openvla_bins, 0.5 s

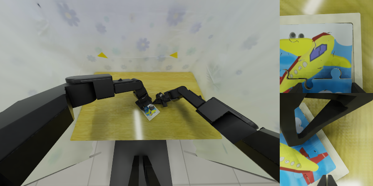R 109 82 622, -78 40 49, -14 -87 48, 2. L 50 116 586, 30 73 61, -80 54 -26, 46. Base. Camera 596, 1 -49 -87

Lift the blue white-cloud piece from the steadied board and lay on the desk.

128 128 128 128 128 128 7 126 140 131 128 125 130 114 128 128 128
